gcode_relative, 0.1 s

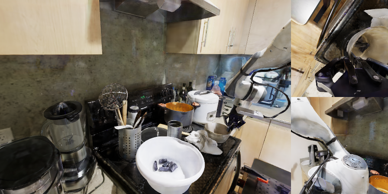R 346 -293 81, 14 10 -99, 78 60 17, 6. Camera 192 677 548, 64 -71 -31, -74 -68 3

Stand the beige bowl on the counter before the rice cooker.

G91 G1 X0.2 Y0.1 Z0.4 A0.1 B0.0 C-0.1 S0.0
